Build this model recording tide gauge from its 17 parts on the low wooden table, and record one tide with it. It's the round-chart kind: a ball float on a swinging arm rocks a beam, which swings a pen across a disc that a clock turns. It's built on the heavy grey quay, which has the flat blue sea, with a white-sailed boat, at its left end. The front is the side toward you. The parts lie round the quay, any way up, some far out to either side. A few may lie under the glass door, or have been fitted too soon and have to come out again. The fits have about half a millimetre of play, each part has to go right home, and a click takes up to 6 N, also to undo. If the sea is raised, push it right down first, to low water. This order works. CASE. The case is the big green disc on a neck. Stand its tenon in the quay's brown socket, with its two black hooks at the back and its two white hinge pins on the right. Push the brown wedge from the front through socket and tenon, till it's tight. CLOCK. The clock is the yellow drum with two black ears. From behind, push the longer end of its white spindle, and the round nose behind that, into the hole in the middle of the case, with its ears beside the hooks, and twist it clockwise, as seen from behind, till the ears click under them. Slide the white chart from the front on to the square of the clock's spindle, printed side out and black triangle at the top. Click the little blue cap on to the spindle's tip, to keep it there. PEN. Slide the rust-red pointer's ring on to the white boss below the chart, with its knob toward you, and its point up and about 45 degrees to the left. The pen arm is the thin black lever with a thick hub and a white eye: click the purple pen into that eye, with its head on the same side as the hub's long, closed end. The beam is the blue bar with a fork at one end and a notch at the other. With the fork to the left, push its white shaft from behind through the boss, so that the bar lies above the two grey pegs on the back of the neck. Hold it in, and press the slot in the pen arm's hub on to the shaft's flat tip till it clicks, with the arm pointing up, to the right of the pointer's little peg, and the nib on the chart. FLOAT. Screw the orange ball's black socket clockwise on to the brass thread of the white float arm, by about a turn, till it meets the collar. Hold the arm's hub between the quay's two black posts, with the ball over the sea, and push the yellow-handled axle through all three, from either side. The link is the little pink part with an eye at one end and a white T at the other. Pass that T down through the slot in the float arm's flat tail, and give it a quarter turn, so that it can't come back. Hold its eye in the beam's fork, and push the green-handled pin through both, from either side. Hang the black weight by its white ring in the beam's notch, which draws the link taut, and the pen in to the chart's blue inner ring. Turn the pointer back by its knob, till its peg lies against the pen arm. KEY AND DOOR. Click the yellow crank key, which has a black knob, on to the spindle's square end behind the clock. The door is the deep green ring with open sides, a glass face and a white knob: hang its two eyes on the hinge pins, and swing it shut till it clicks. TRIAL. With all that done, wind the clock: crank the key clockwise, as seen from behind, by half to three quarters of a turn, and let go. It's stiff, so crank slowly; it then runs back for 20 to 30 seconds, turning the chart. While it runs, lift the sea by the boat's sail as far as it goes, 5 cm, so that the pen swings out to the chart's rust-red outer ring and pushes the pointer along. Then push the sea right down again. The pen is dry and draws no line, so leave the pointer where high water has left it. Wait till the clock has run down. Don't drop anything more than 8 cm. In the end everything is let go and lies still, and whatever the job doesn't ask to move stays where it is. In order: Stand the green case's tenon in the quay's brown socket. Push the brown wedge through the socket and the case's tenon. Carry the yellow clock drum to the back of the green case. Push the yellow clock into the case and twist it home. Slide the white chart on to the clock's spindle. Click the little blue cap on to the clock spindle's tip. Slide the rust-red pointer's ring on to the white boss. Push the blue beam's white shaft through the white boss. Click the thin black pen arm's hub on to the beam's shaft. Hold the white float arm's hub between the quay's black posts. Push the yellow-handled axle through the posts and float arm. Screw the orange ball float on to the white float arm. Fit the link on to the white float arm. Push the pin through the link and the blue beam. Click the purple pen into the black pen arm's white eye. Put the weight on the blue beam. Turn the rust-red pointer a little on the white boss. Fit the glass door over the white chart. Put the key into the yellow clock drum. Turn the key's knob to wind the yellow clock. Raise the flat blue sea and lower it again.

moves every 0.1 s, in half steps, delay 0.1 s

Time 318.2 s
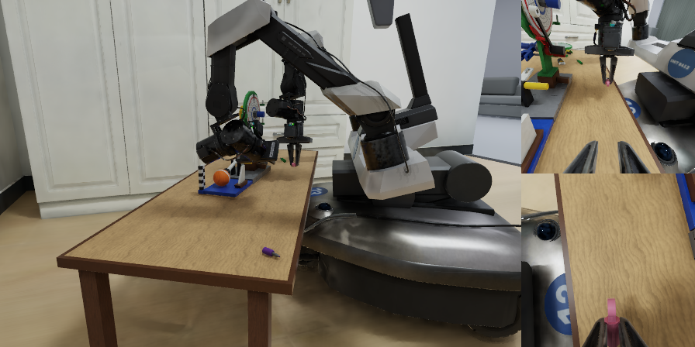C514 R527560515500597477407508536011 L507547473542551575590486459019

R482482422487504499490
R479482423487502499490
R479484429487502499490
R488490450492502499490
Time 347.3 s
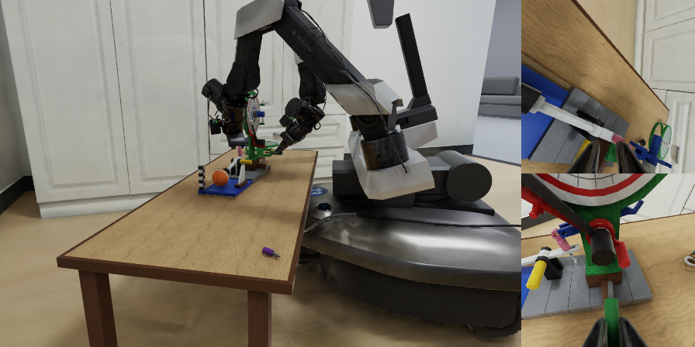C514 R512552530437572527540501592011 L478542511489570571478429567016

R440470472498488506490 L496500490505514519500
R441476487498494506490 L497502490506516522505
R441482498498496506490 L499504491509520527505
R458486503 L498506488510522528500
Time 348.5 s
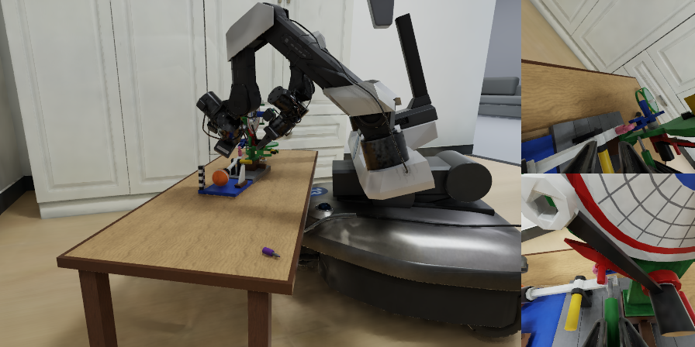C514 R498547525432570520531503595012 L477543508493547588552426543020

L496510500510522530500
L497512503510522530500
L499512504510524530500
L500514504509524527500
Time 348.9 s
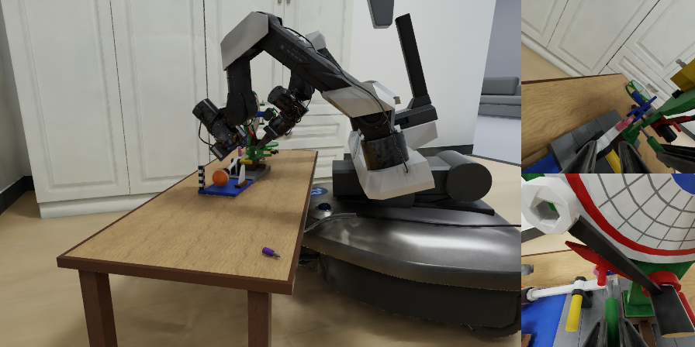C514 R497547525432570520531504595012 L477544509499539592574438527020

L501516503507522526500
L500516504509522527500
L501516507509524527500
L501518507509524527500
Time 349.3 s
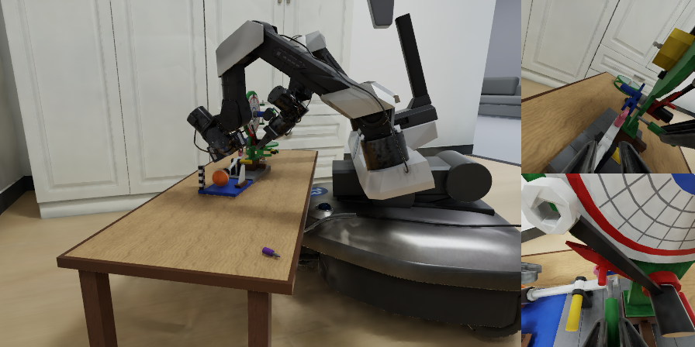C514 R497547525432570520531504595012 L477546510508534594589455509020

L501516507509524525500
L501516507509522527500
L501516509509522527500
L503516510507524525500
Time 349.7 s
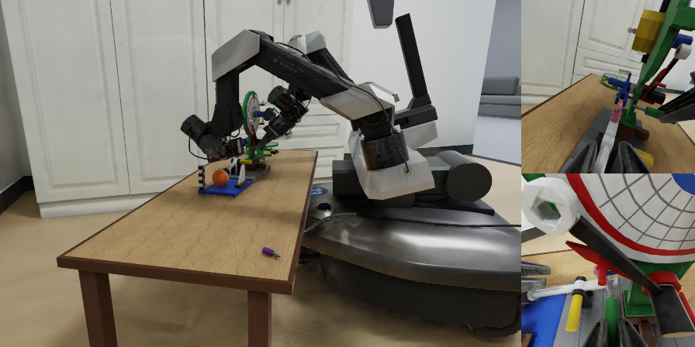C514 R497547525432570520531504595012 L478548511517530594596475490020

L502516512507522525500
L501512507505514515500
L505510509506514513500
L506510511507518520500
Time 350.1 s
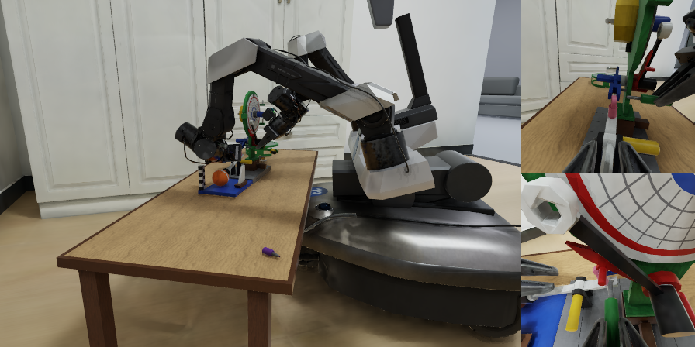C514 R497547525432570520531504595012 L478550513525529592597492476020

L504508510505516515500
L505506509502508505500
L504502506
L505500504
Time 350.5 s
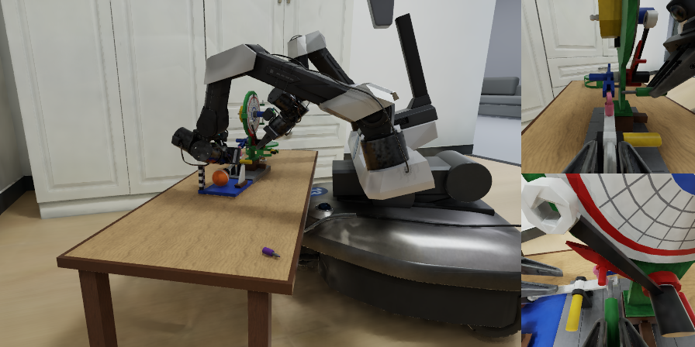C514 R497547525432570520531504595012 L478552513529528591595501469020

L505498504
L505498504
L505498504
L503498503
hold
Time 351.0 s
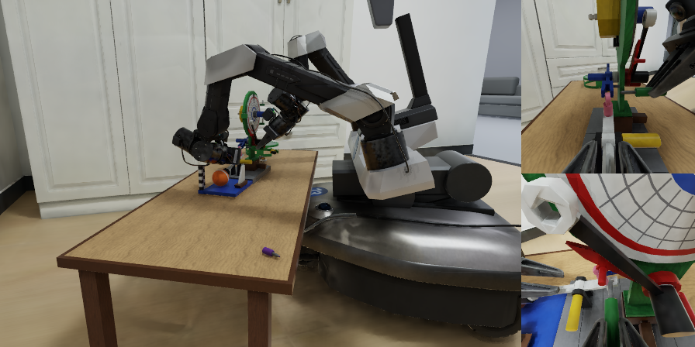C514 R497547525432570520531504595012 L478552514530528591595501469020

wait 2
L504500517
L508498533498498499500
L515498543
L518500542
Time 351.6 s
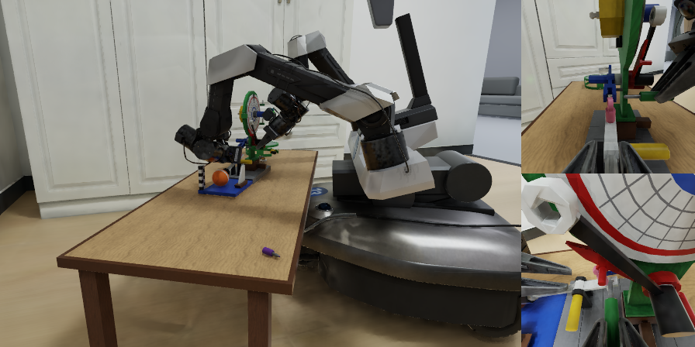C514 R497547525432570520531504595012 L479551518529528591595500470020

L510500528
L509502521497500501500
L505504519
L506500522
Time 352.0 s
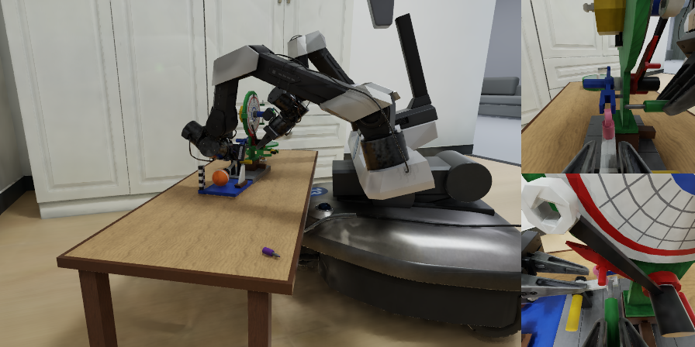C514 R497547525432570520531504595012 L481551523529529591595501469020

L506500517
L504502517
L502504516
L502504516
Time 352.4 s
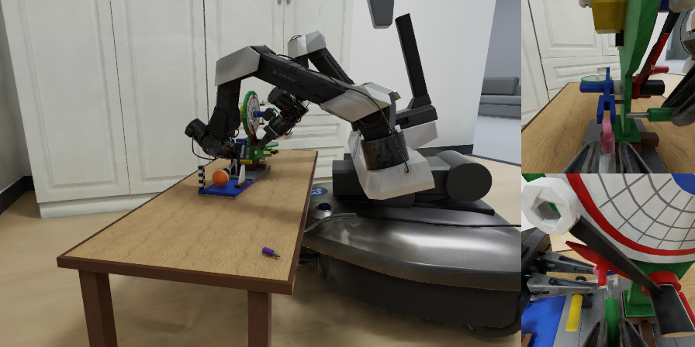C514 R497547525432570520531504595012 L483551526529529591595501469020

L501504513
L500504506499500502479
L499502502499498502479
L497502501499498502488
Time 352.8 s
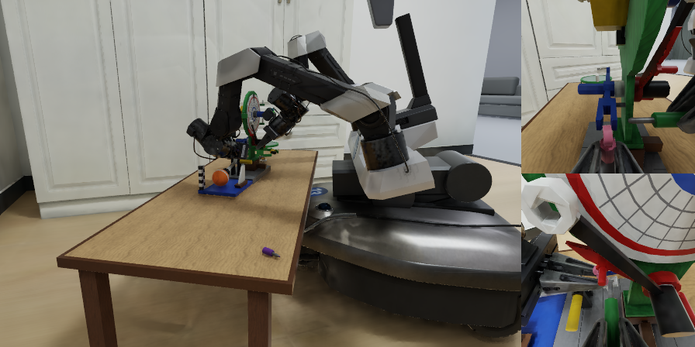C514 R497547525432570520531504595012 L483551528529529591595501469012

L497502501500500500488
L499502502500500500488
L500502500
hold
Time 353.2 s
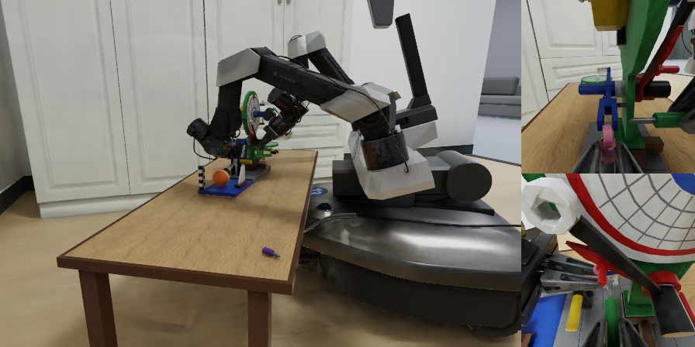C514 R497547525432570520531504595012 L483551528529529591595501469012

hold
hold
L498502499500500500514
L498502499500500500509
L500502500498500499506
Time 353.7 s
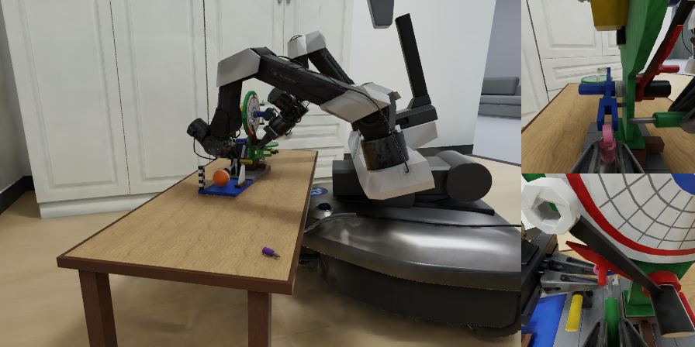C514 R497547525432570520531504595012 L483551528529529591595501469017

hold
L498496499
hold
hold
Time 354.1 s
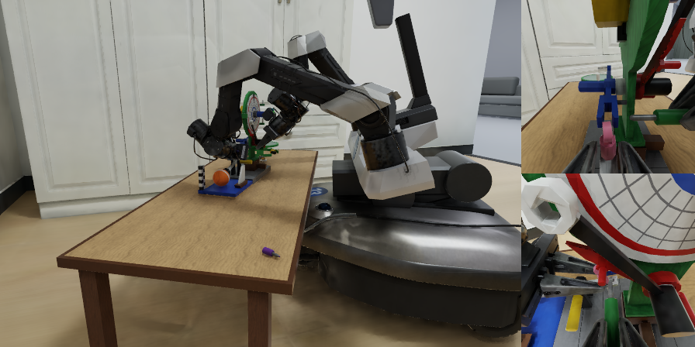C514 R497547525432570520531504595012 L483552528529530591595501470020

hold
L499496497
L497494497
L499494497500498500479
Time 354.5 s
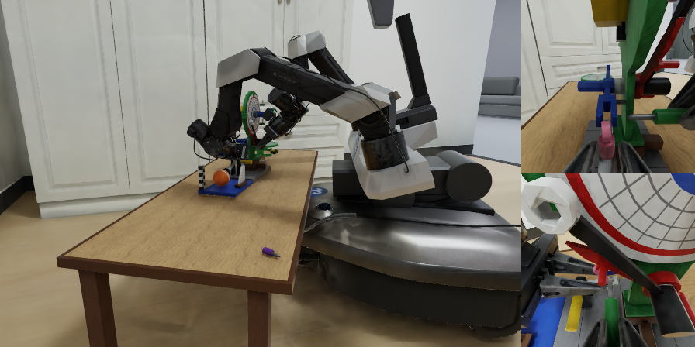C514 R497547525432570520531504595012 L483552528529530591595501469020

L498496499500498500479
L500498500500500500488
L500498500500500500489
L500500500500500500489
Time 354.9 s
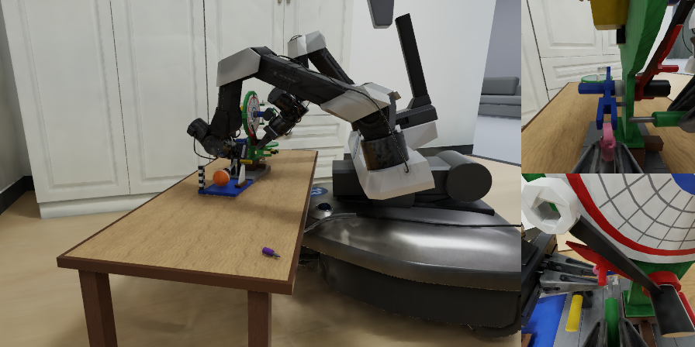C514 R497547525432570520531504595012 L483551528529530591595501470012

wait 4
L500500500500500500514
L500500500500500500509
L500500500500500500506
hold
hold
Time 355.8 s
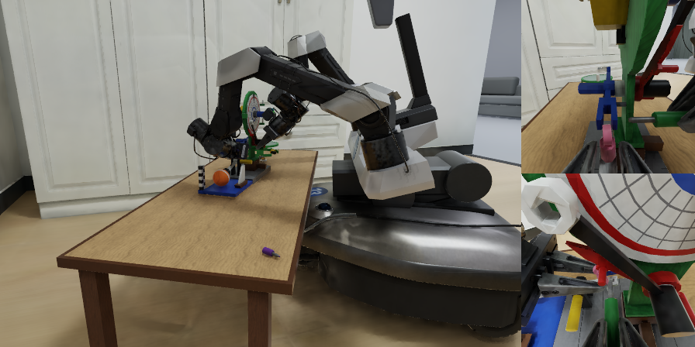C514 R497547525432570520531504595012 L483551528529530591595501470020

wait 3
L500498500
L500494500
L500496500500500500479
L500498500500500500479
L503500499501500498489
L503502499501500498489
